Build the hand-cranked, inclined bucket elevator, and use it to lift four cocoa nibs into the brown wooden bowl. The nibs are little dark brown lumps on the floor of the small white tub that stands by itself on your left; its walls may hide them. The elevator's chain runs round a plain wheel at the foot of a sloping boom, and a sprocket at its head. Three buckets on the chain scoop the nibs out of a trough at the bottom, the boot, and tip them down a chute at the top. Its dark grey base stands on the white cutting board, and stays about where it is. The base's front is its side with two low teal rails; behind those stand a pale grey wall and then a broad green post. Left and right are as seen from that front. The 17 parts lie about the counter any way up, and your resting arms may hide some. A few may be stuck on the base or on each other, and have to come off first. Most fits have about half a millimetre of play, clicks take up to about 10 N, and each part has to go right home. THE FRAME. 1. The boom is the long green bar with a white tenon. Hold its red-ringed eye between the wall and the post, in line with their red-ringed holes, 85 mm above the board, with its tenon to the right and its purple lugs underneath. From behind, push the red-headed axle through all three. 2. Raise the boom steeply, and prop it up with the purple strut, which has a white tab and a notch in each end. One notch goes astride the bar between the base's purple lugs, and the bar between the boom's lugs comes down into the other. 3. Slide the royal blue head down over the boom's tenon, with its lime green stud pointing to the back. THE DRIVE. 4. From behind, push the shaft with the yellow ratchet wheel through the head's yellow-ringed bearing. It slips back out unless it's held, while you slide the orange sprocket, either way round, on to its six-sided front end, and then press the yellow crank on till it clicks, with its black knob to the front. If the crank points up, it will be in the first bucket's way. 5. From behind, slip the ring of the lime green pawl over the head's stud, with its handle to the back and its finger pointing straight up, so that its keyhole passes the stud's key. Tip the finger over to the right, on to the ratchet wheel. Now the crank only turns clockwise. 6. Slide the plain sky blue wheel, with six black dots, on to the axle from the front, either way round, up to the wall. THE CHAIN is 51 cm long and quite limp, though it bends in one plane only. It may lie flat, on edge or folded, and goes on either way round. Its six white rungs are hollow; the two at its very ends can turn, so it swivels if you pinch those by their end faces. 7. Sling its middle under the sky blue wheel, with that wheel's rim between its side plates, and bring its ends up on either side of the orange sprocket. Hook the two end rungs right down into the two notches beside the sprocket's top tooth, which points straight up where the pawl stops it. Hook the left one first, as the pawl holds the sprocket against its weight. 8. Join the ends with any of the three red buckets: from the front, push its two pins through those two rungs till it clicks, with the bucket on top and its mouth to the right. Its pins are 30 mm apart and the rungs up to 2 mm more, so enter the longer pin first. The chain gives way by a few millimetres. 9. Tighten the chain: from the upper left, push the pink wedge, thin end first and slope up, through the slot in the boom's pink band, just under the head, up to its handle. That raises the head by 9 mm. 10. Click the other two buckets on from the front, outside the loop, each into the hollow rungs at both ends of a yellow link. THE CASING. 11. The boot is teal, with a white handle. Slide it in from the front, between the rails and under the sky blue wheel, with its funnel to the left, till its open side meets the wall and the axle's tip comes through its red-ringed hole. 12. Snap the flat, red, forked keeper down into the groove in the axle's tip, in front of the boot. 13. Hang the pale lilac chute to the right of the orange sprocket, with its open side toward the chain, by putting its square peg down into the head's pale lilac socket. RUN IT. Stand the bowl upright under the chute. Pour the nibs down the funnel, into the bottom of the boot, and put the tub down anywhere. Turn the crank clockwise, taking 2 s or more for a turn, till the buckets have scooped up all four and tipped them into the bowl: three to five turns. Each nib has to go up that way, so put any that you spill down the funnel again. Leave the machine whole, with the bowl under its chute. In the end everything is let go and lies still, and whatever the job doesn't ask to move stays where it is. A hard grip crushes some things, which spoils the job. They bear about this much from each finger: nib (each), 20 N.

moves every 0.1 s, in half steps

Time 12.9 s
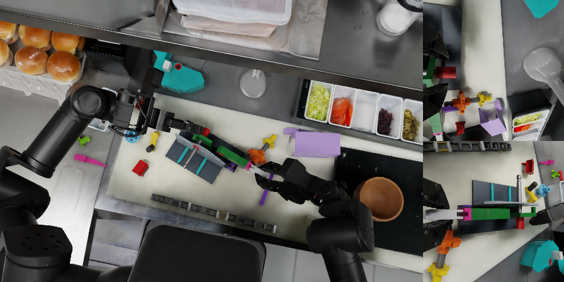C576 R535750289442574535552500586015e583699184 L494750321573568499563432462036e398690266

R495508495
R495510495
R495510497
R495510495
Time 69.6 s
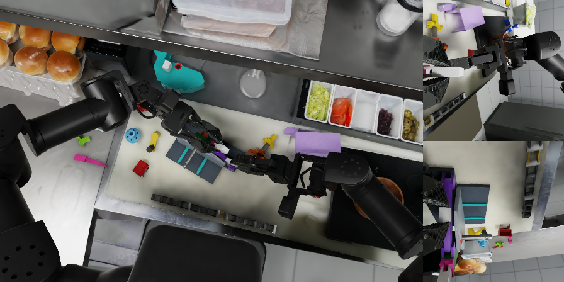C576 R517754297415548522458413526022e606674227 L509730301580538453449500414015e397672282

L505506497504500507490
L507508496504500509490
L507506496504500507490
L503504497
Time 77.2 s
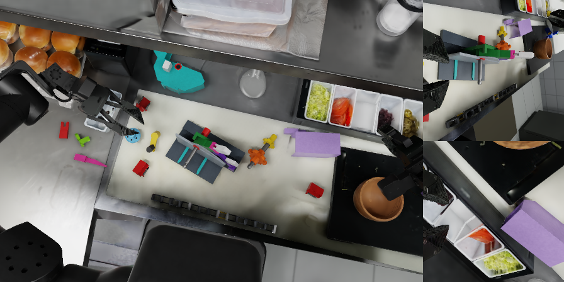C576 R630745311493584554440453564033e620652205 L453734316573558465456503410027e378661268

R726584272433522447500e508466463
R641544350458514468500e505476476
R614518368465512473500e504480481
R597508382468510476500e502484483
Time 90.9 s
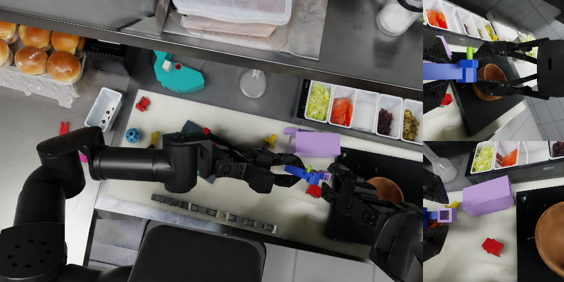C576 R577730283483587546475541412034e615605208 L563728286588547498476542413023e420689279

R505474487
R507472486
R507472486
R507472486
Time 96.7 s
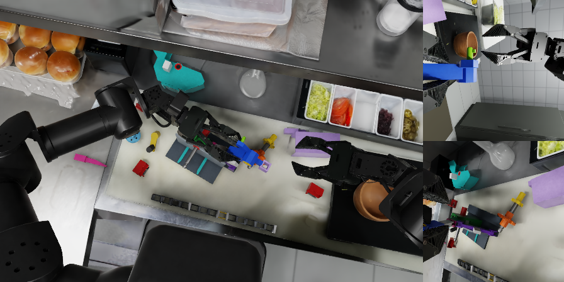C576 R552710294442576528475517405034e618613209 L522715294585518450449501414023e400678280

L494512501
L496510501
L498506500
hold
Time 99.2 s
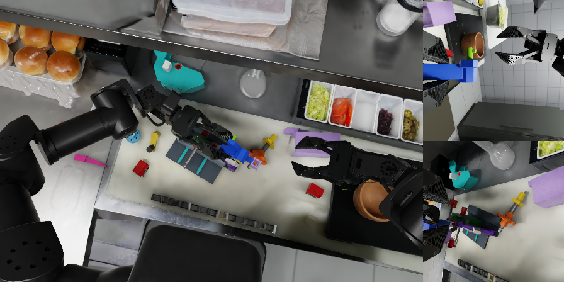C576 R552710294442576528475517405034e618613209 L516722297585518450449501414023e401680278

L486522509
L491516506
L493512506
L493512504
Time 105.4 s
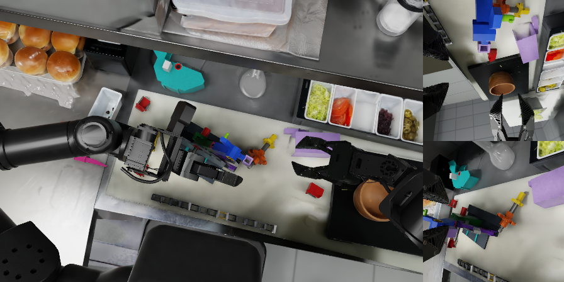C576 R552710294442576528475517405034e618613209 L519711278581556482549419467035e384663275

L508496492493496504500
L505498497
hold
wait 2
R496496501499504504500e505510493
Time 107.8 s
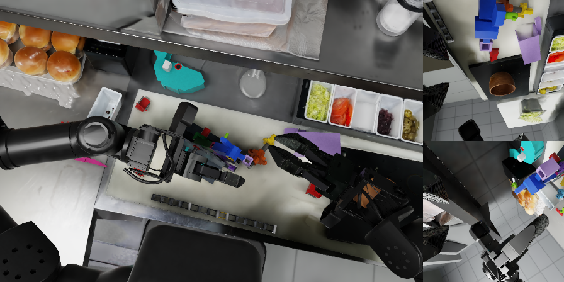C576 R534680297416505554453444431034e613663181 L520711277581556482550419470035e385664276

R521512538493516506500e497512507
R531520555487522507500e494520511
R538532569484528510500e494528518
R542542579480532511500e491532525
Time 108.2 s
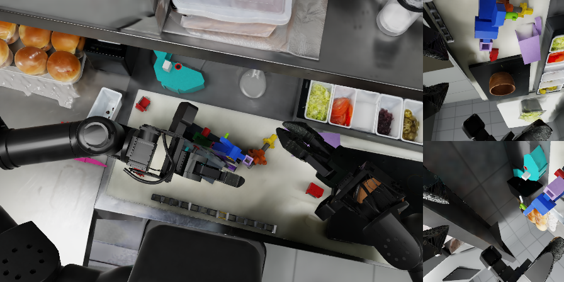C576 R541687309426508567445435447034e612667184 L520711277581556482550419470035e385664276

R545558582474534512500e490536531
R543570583468534513500e488538539
R534586581464534512500e488538546
R524598572459532509500e487536554
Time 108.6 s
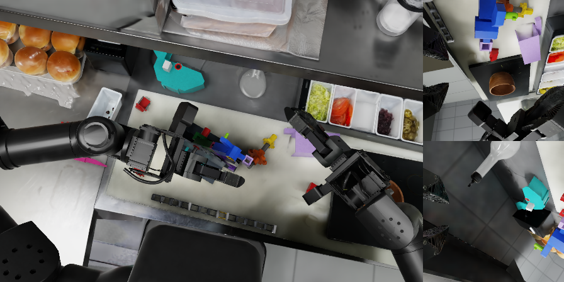C576 R550705324444522580441421481034e610674192 L520711277581556482550419470035e385664276

R511610561454528506500e485534563
R499616549454522504500e485528569
R487620536451518501500e486522575
R482620520448514495500e484516577
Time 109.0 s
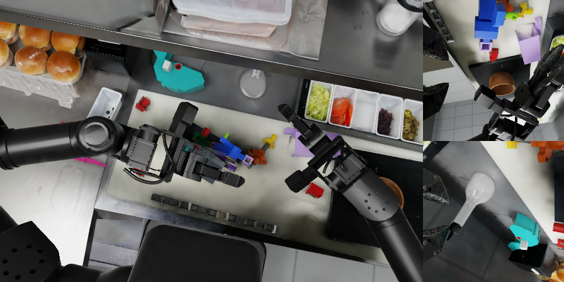C576 R550731331457551574442421521034e607680205 L520711277581556482550419470035e385664276

R479612507449510491500e485510579
R480604494450506487500e485502579
R486592483451504484500e486494577
R495576477457502481500e487490572
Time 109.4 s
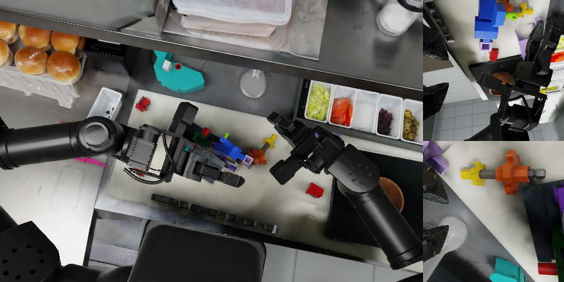C576 R548754327468580551437441551034e604680220 L520711277581556482550419470035e385664276

R506562472460500478500e488486566
R512548471465498479500e489484560
R517534476469498480500e489482552
R518522482476500483500e491484541
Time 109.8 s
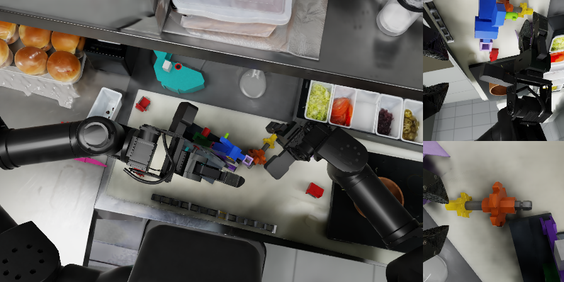C576 R551764320480594529430466563034e602678230 L520711277581556482550419470035e385664276

R516512488485500487500e494488530
R511506493492500492500e496492517
R504502499e498496509
R498498500
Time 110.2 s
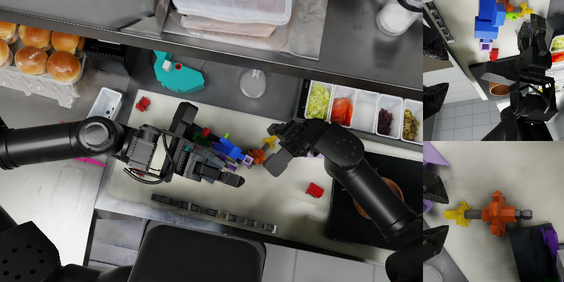C576 R552766319485596523429473565034e602676233 L520711277581556482550419470035e385664276

hold
hold
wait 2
R501510504
R499522506498498500500
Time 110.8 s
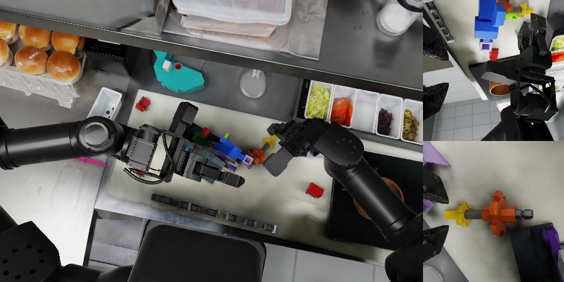C576 R553767319485596523429474565034e601676234 L520711277581556482550419470035e385664276

R497520505
R495518507
R495520507
R495520505
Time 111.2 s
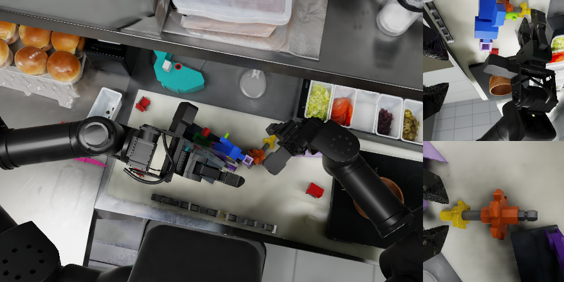C576 R552771320485596522429474565034e599678235 L520711277581556482550419470035e385664276

R495514503
R495510503
R496506501500500500472
R498502500500500500473
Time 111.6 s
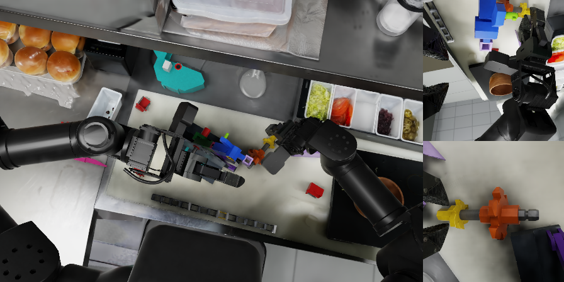C576 R552772320485596522429474565023e598678236 L520711277581556482550419470035e385664276

R498502500500500500479
R498502500500500500488
R498502500500500500488
R498500500500500500488
R498488498
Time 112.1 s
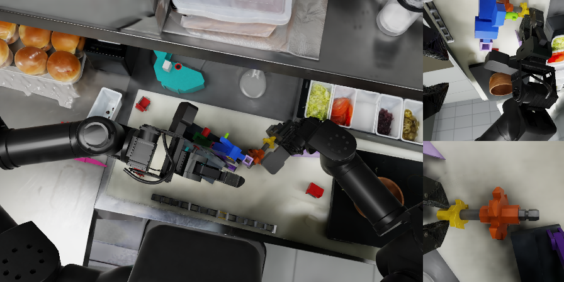C576 R552772320485596522429474565019e598678236 L520711277581556482550419470035e385664276

R500476498
R500468502
R505466505
R503464505
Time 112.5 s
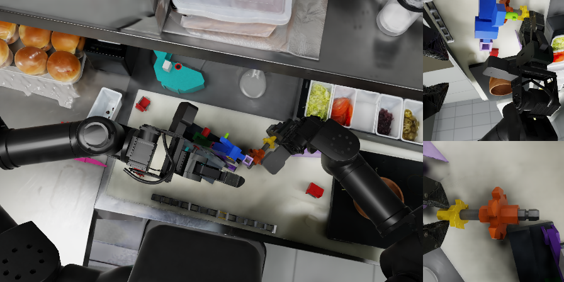C576 R551768320485597522428474565019e600677235 L520711277581556482550419470035e385664276

R503466505
R503478505
R503488505
R503494503
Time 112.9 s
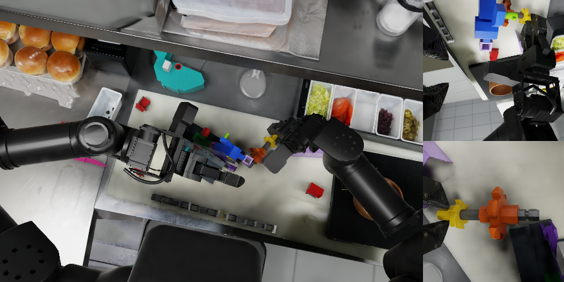C576 R551765320485596522428474565019e601676235 L520711277581556482550419470035e385664276

R501494504
R501496504
hold
hold
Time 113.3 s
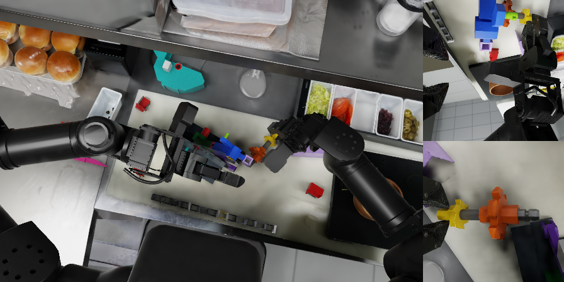C576 R551764320485596522429474565019e601676234 L520711277581556482550419470035e385664276

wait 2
R501498494501500504490e506500490
R501488475503504512490e522500462
R503472450507506521490e540496423
R511454430512508526490e554484392
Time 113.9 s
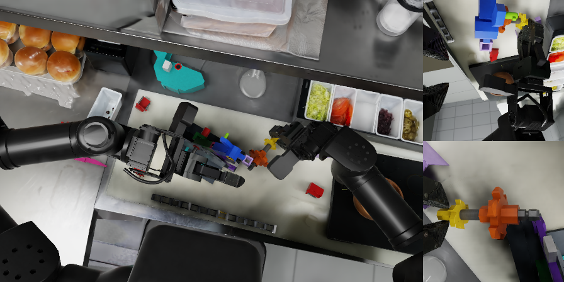C576 R551758315475593527434463565019e606674226 L520711277581556482550419470035e385664276

R518436416514508526490e560464374
R516422406515504521490e556444375
R504414405514498517490e549428387
R488422410511492512490e536422412
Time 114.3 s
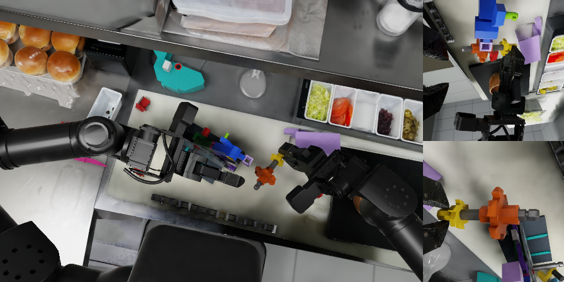C576 R552741300462584538442446561019e616664204 L520711277581556482550419470035e385664276

R481440424508490507490e526430441
R482464447502492502490e515452466
R492490473e505478487
R496500493
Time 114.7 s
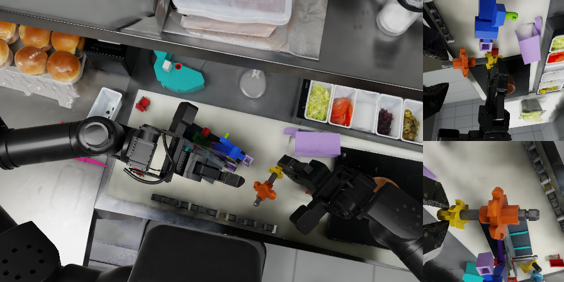C576 R549734291459583538440444557019e619656197 L520711277581556482550419470035e385664276

hold
hold
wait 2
R497494503505500503490e501496496
R491476516516500507490e501492485
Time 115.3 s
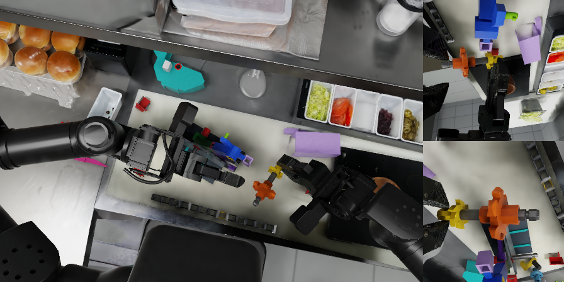C576 R548733292457581541441441555019e619655196 L520711277581556482550419470035e385664276

R485456526528500508490e503484477
R477440526535498511490e502478473
R469434517536494513490e502476473
R471442508529494510490e502478481
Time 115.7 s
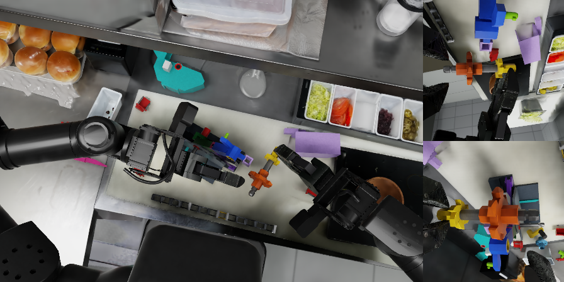C576 R544720299451564559445425537019e619651192 L520711277581556482550419470035e385664276

R478464501518494506490e502484489
R489488494507496503490e501492496
R497500497
R497502497
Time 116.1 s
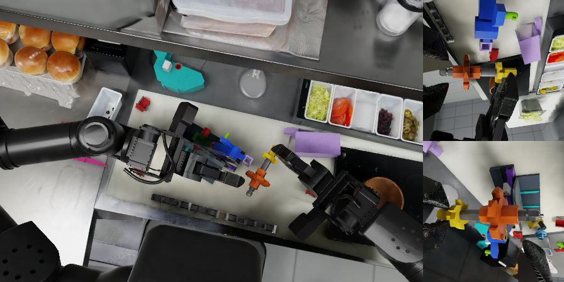C576 R542717299448560561446422532019e620650191 L520711277581556482550419470035e385664276

hold
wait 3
L516510497
L527518494498502500500
L528520490
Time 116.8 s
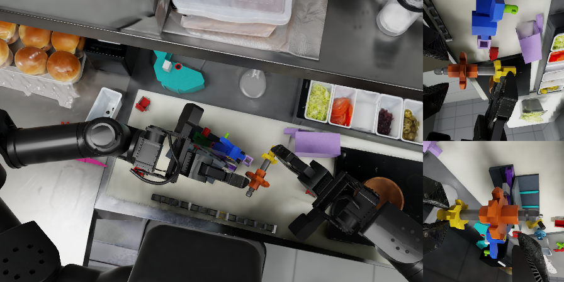C576 R542717299448560561446422531019e620650191 L524712277581556481550419470035e388666278

L518514496
L514512497
L514512497
L513512495
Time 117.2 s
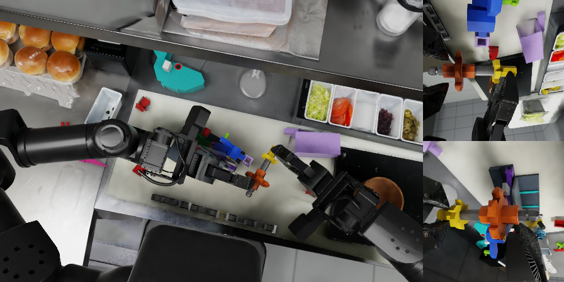C576 R542717299448560561446422531019e620650191 L527714276581556481550419470035e391668279

L509510496
L508508498
L508508498
L508508498
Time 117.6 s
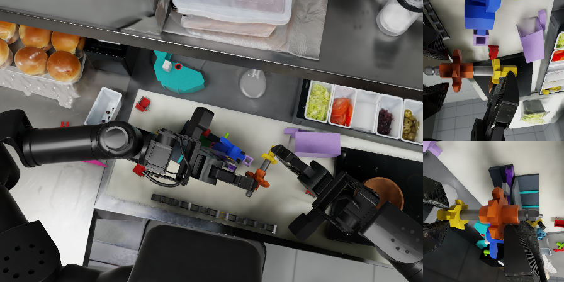C576 R542717299448560561446422531019e620650191 L529716276581556481549418470035e393670279

L503506497
L503506497
L506506499
L504504499500500502475
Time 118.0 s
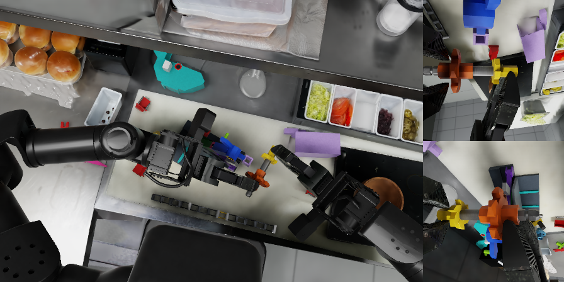C576 R542717299448560561446422531019e620650191 L530717275580556481550419470032e393671280

L500502500500500502475
L500500498500500500480
L500500498500500500487
L500500498500500500487
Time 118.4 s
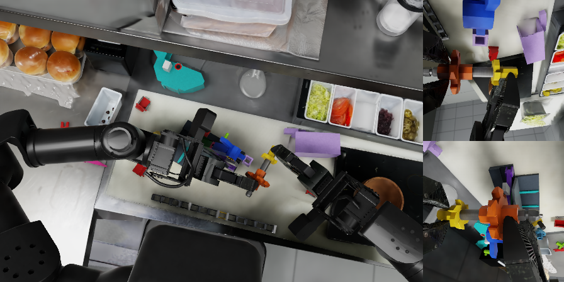C576 R542717299448560561446422531019e620650191 L530717276580557481550419470024e394671280

L500500498500500500487
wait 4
R503500503 L497500497
R504500507 L496500493
R507500511 L496500493
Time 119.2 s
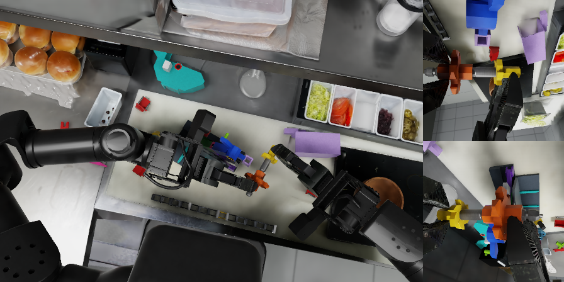C576 R542717299448560561446422531019e619651191 L529717275580557481550419470024e393671279

R506498509 L497500495
R506498509 L496500493
R506500507 L496500493
R506500509 L496500491
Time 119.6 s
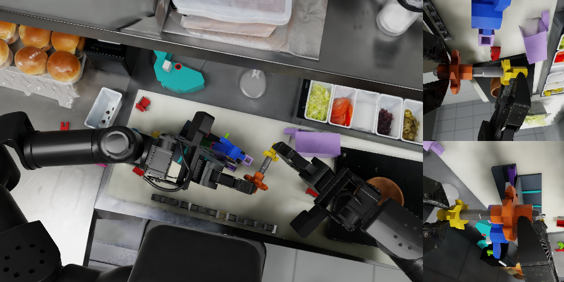C576 R543717300448560561446422531019e619653191 L528717273580557481550419470024e392670279

R506500507 L497500495
R503500505
hold
hold
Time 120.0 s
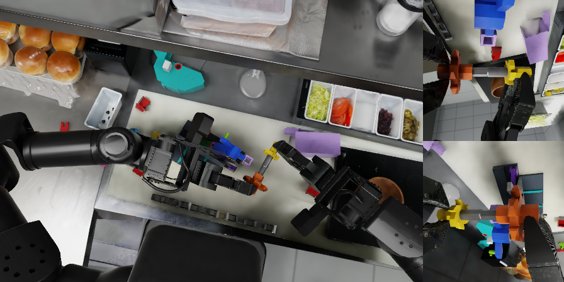C576 R543717301448560561446422531019e619654191 L528717273580557481550419470024e392670278

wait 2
R507500511 L493500489
R513500520 L487500478
R513498522 L489502480
R513498522 L490502482
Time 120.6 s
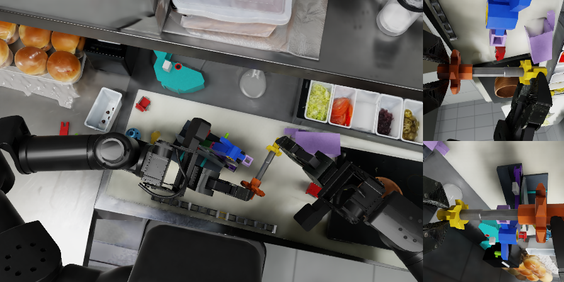C576 R545717304448560561446422531019e618657192 L526717269580557481550419470024e390670277

R513500524 L487500478
R513498522 L488500482
R505498523 L484502493
R500500527 L480504502
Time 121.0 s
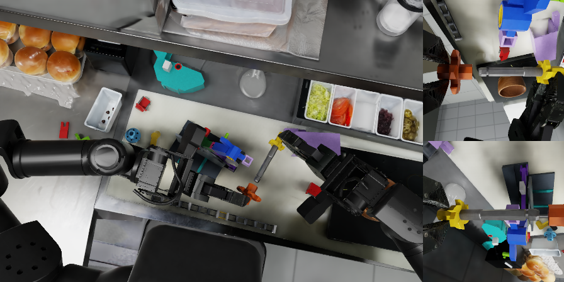C576 R547717308448560561446422532019e617661194 L523717267580557481550419470024e387669275

R497500533 L476506503
R498498535 L478506501
R498496527 L482504502
R498496527 L482504502
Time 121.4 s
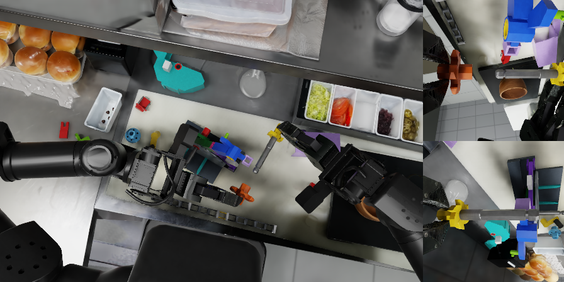C576 R546717314448560561446422531019e614668199 L519718266580557481550419470024e384667273

R498500529 L480504502
R497500533 L476506503
R497500531500500498490 L476506503
R497498525 L480506504
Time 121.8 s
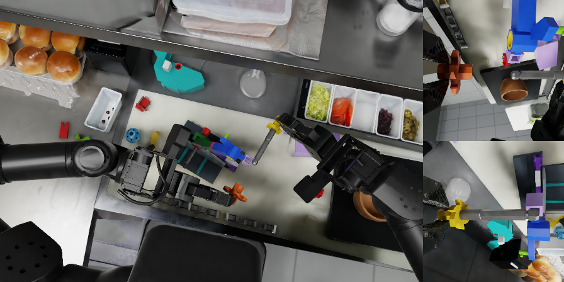C576 R546718319448561560446422532019e612672203 L515719267580557481550419470024e380664270

R493500526 L480504502
R492504526 L478504503
R488504527 L476506503
R488502527 L478506503
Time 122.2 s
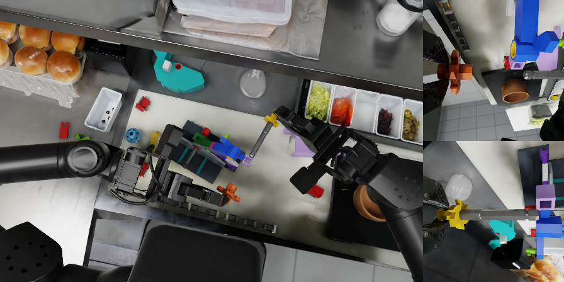C576 R544718325449561560446422532019e610676208 L511719267580557481550419470024e378662268

R492502520 L484504502
R491504516 L484504502
R489506515 L482504502
R487506513 L482504504
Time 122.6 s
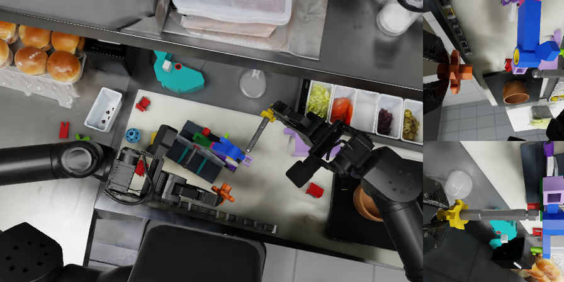C576 R542719328448561560446422532019e608678211 L508720267580557481550419470024e375660266

R488504513 L484504503
R490506512 L486504503
R492506512 L486504503
R494504510 L488504501
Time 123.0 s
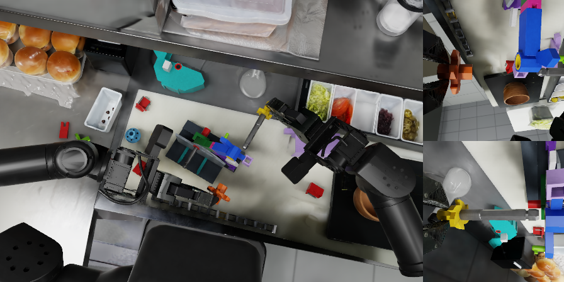C576 R540720330448561560446422532019e606680214 L505721267580557481550419470024e374658265

R495502507 L492502502
R495502503 L492502502
R494504501 L492502502
R494504501 L490504502
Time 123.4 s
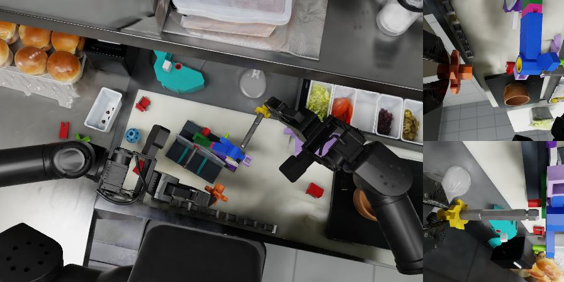C576 R539721331448561560446422532019e606681215 L504721267580557481550419470024e373657264

R494504501 L490504502
R494504501 L488502503
R494502501 L488502503
R494502501 L490504502
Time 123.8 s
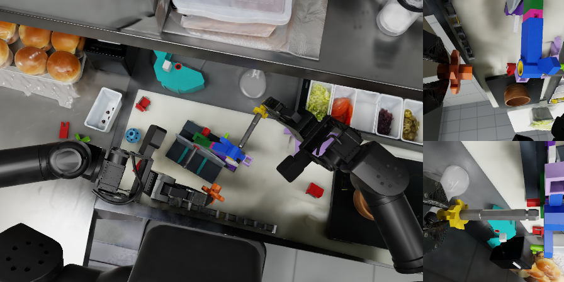C576 R537721331448561560446422532019e605681215 L502721267580557481550419470024e372656263

R494502501 L490504502
R494504501 L490502502
R492504502 L490504502
R492502500 L490504502
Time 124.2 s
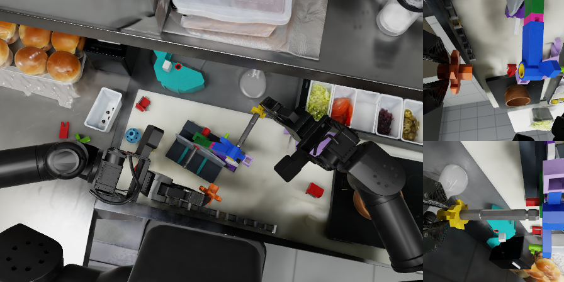C576 R536722331448561560446422532019e604682215 L500722267580557481550419470024e371655262

R496500501 L492502502
L497502503
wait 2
R502504498
R500504498
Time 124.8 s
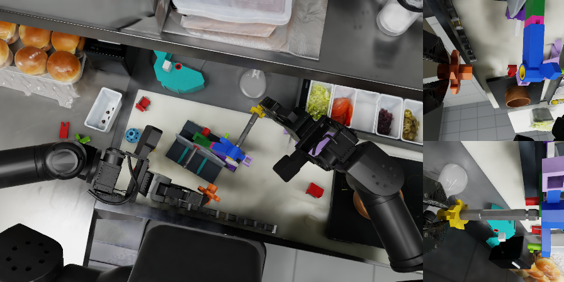C576 R536722331448561561446422532019e604682215 L499722267580557481550419470024e371654261

R497504495
R496502493
R496502491
R500502492
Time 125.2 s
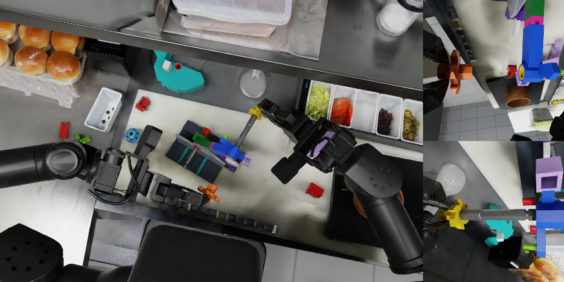C576 R534722330448561560446422532019e604682215 L499722267580557481550419470024e371654261

R500502492
R498502490
R496502491
R496502491
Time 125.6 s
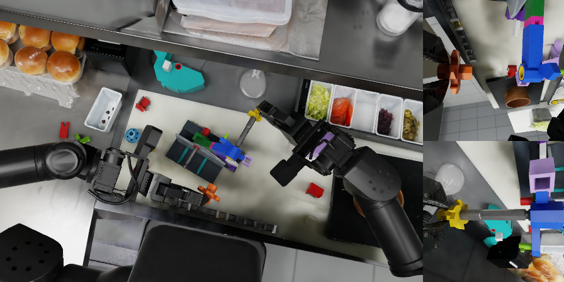C576 R534722328448560561446422531019e604682213 L499722267580557481550419470024e371654261

R498502492
R498502492
R498502490
R500502492
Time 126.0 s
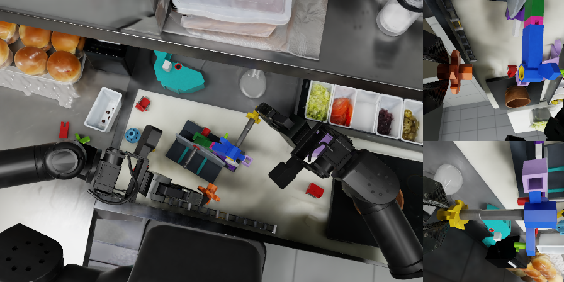C576 R533722327448561560446422532019e604683212 L499722267580557481550419470024e371654261

R501502496
hold
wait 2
R498500490
R492500481
